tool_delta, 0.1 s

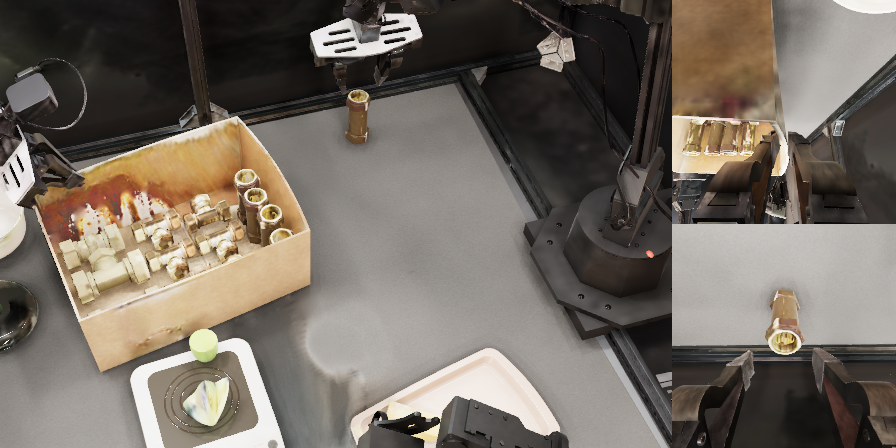R 37 909 1008, -8 97 24, -96 -1 -29, 46. L -339 900 816, 60 73 33, -47 0 88, 6. Camera 1022, 0 77 63, 100 0 0

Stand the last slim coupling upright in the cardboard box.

R506501524500500500501 L507500502501503501494
